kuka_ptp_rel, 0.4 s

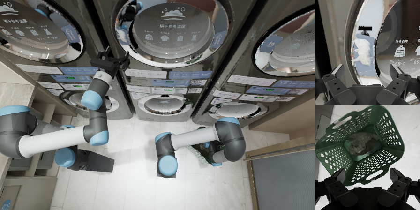R joints -257 -25 116 -180 -90 -6, 238 -764 528, 0 0 -100, -95 -32 0, 85. L joints -255 -97 92 -161 -28 -12, 463 -40 1514, 97 -20 -11, -20 -98 0, 85. Camera -64 -263 2198, 37 3 -93, 8 -100 0

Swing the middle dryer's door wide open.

L: PTP_REL {A1 2.00, A2 4.29, A3 -1.67, A4 -9.25, A5 0.85, A6 5.88}
